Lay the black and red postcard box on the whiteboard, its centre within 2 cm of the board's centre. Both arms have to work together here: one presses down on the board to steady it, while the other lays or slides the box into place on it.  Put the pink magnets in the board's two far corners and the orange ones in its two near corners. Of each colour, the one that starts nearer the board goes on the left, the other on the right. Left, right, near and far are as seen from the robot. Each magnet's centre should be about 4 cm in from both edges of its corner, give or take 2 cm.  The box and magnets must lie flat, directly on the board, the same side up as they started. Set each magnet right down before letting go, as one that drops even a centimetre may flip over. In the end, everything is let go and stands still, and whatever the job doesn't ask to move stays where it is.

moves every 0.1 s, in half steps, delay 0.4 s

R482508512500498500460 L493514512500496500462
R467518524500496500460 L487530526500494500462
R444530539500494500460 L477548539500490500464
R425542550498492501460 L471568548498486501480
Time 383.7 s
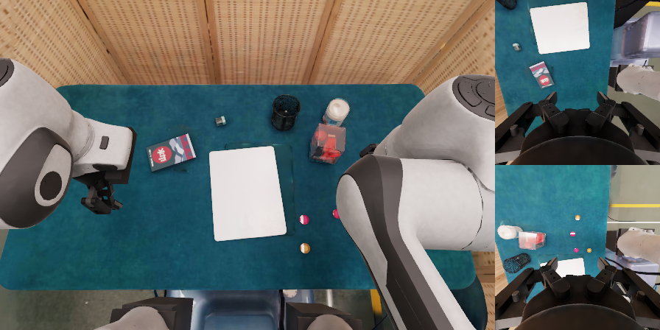C568 R561640287501600499496499400085e554555169 L435641293502600498499498400085e429554176

R416552558495492503460 L465580553496484501495
R436544547495496503460 L473568540494488500500
R437542549495496503470 L470566542493488502500
R434540553495496503484 L470564544495488503500
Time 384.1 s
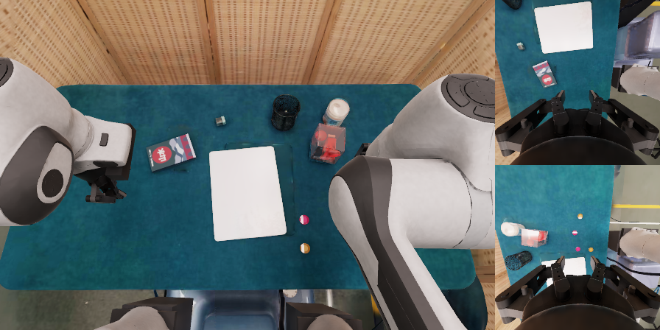C568 R558640290502600501499501400050e554554171 L434642297503600501501501400050e429553179

R424542558495496503500 L467564553498486501500
R433536548495496503500 L471554546498488501500
R430540552495496503500 L468558549495488503500
R427544555495496503500 L467562553495486503500
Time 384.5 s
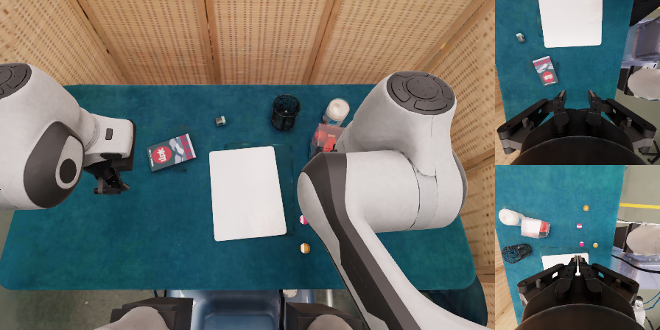C568 R549646296501600501503501400003e555551179 L430652303503600500507500400047e430549189

R420546559497494503499 L466568559495484503500
R433540548495496503499 L471558548495488503500
R429542549495496505499 L468562549495488503500
R428544553495496505499 L467564553496486501500
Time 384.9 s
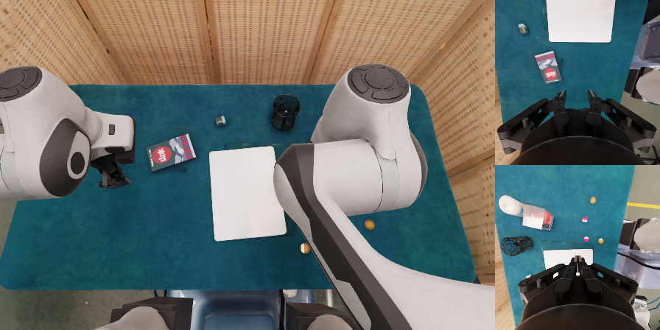C568 R540650302501600501507501400001e554548189 L427659309503600501512501401047e430547200

R420546559497496503499 L466568559498484501500
R431540550 L471558548498488501500
R428544551495496503499 L472562551496488501500
R428546553495494503499 L472566552496486501500
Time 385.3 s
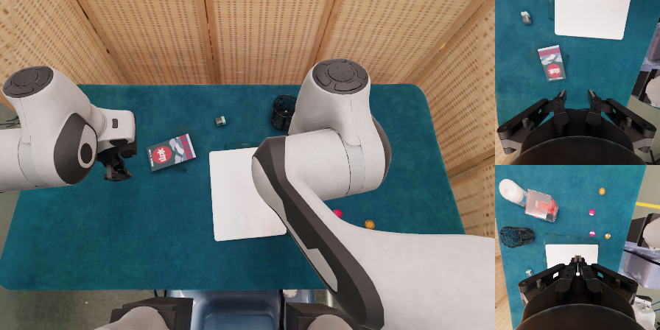C568 R531655308501600501511500401001e553546199 L424667315503600501518500402047e430546212

R422548560497494503499 L470572558498484499500
R435542551 L474562549498486499500
R432546552498496501499 L477570546498486499500
R432548554498494499499 L480574544496484499500
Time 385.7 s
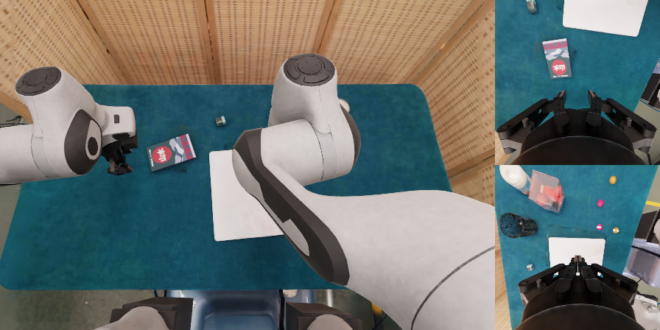C568 R522659314500600500514500401001e551546210 L420674322502600501523501403047e429547223

R426550559499494498499 L481582547499484498500
R437542549499494498499 L485568540499486498500
R434546553498494499499 L489574534499490498500
R431548556498494499499 L492576529496492499500
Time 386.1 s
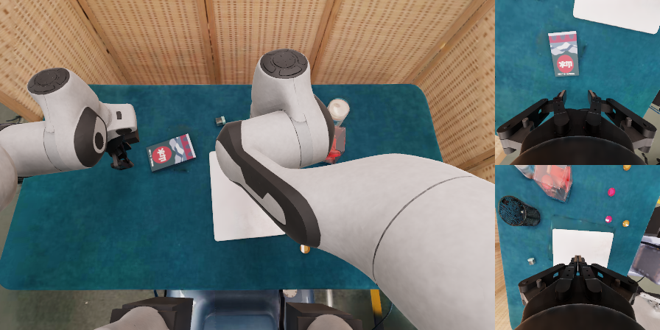C568 R512664321498600500517500401001e549548220 L416682328501600501529501404047e428549234

R425550563498494499499 L492582529499494498500
R439544552 L496568524
R434546555498494499499 L497562520
R433548557501494498499 L500554515
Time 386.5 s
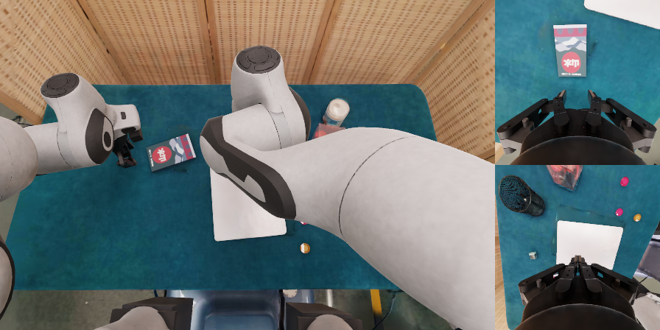C568 R503668327498600499521500402001e547550231 L414691333501600501533501406047e428553245

R426550561501492498499 L503550513
R437544551 L503540511
R432546554500494500499 L504530509
R431548556500494500499 L504520507
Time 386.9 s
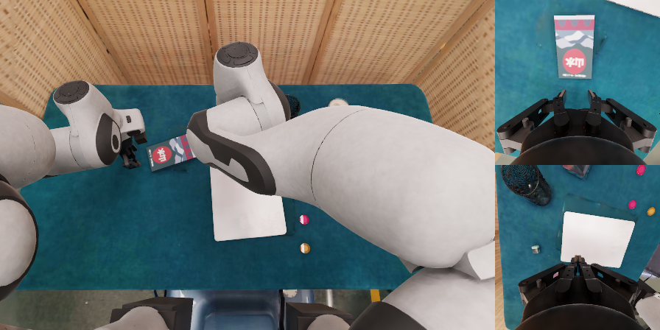C568 R495673333497600499524500403001e544554240 L413700335501600501535501406047e427557252

R424550560500494500499 L502514507
R437544551 L502512507
R437552549499494498499 L503512505
R437558549497494497499 L503512505
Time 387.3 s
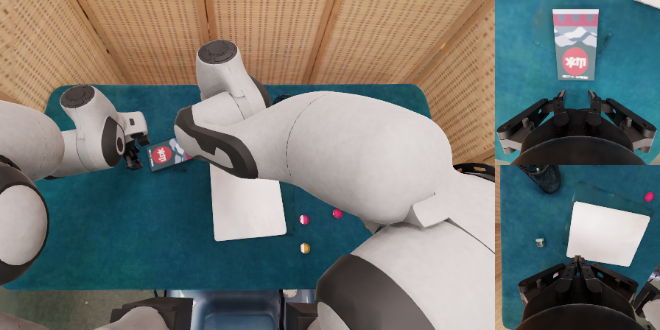C568 R486678339497600499528500404001e541560249 L413704336500600501535500406047e427559256

R432564552497492497499 L503512505
R444556545499494498499 L503512505
R452566541 L503512505
R462570533 L503512505
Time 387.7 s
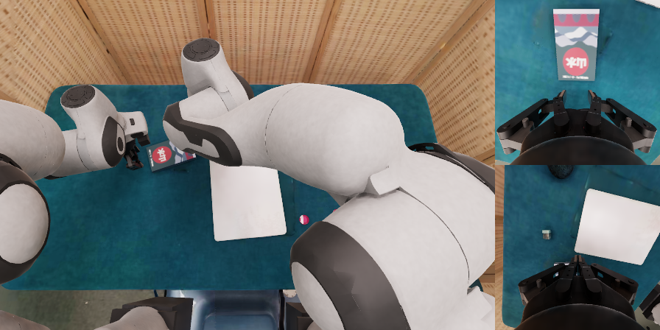C568 R476683346495600500531501405001e537566257 L413704336500600501535501406047e427559256

R468568529 L501512502
R472564526 L499510502
R475554524501500496499 L499506502
R482546522
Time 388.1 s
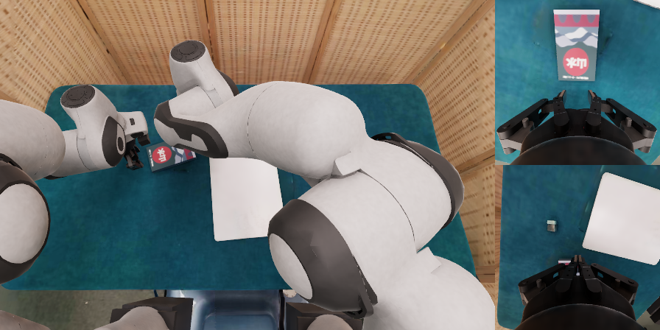C568 R468690351495600499535501406001e533574264 L414705336501600501536500407047e427559256

R487540519
R491536516
R493534512
R493534512
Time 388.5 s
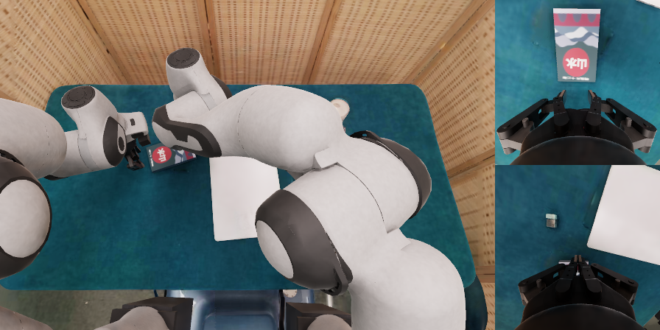C568 R464697353495600498535500406001e530581268 L414706336502600501536500407047e427560257

R493534511
R493534512
R493530511
R495524511
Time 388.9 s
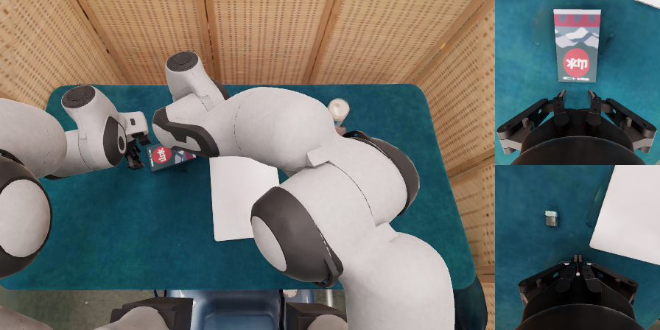C568 R463701353495600497535499406001e529583269 L414706337502600501536500407047e427560258

R495518511
R497514512
R497514512
R497514512
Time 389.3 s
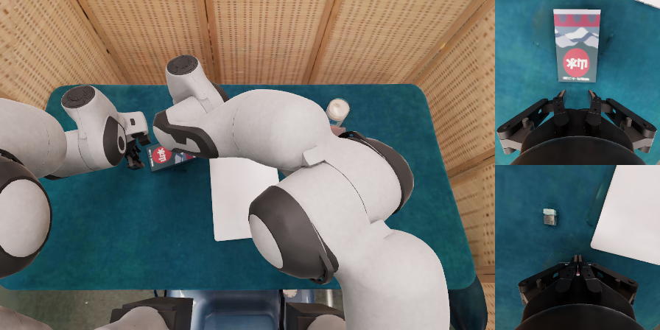C568 R463703353495600497535499406001e528585270 L414706337502600501536500407047e426560258

R497516510
R497516510
R497516510
R497516510
R497516510
R498514508
R497512505
R499506504
hold
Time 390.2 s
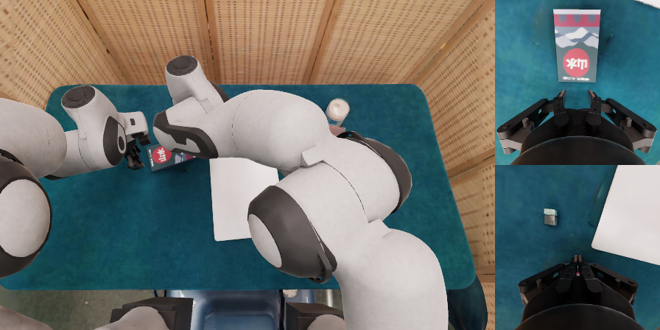C568 R463704354496600498535500406001e528586270 L414706337502600501535500407047e426560258

R501498502
R501496502
hold
hold
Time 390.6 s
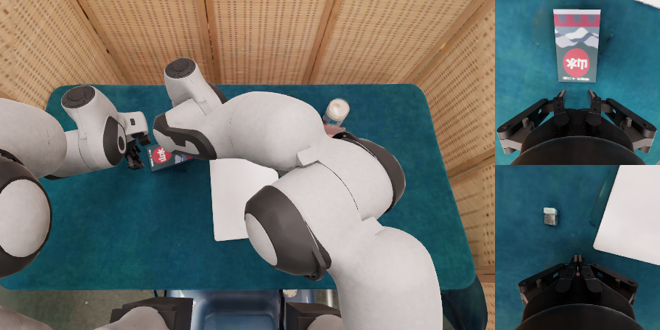C568 R462706355497600499535500406001e527587271 L414706337502600501535500407047e426560258

hold
hold
R497510497 L500512500
R493520494 L502522501
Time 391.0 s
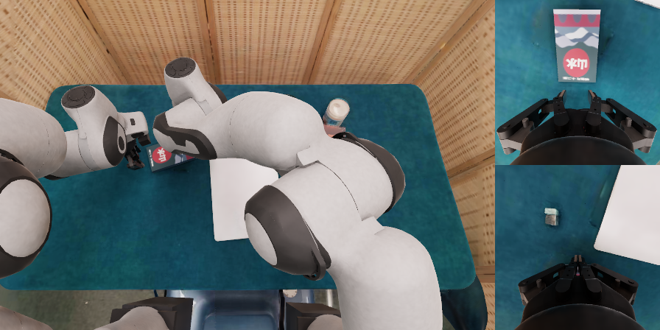C568 R462706355497600499535500406001e527587271 L414706337502600501536500407047e426560258

R493524494 L502524501
R491526495 L503528503
R491526495 L505526503
R490522497 L505524505
R492518500 L504518507
R489516501 L506516510
R487514501 L508516510
